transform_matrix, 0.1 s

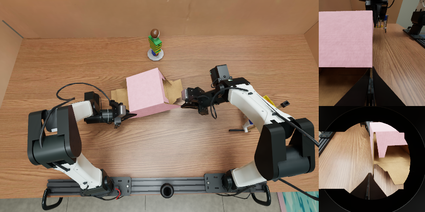R 301 -76 105, -3 77 -63, 100 3 0, 0. L 288 137 60, 12 -95 -29, -99 -13 0, 3. Camera 55 32 784, 35 -1 -94, -3 -100 0
right matrix: -0.016 1.000 -0.027 0.301 0.632 0.031 0.774 -0.076 0.775 -0.004 -0.632 0.105; gripper: 0.000
left matrix: 0.034 -0.992 0.124 0.288 -0.285 -0.128 -0.950 0.137 0.958 -0.003 -0.287 0.060; gripper: 0.003

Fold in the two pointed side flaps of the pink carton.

right matrix: -0.026 0.998 -0.056 0.318 0.686 0.058 0.725 -0.068 0.727 -0.019 -0.686 0.097
left gripper: 0.000
